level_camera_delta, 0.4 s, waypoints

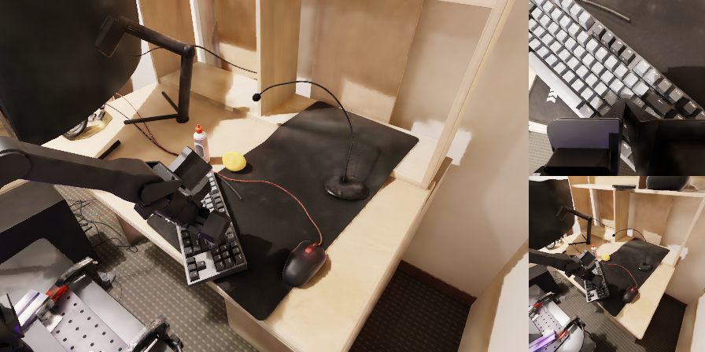R -149 575 491, 22 88 41, 88 1 -48, 0. Camera 638, 0 66 75, 100 0 0

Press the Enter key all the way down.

R504519471499499498500
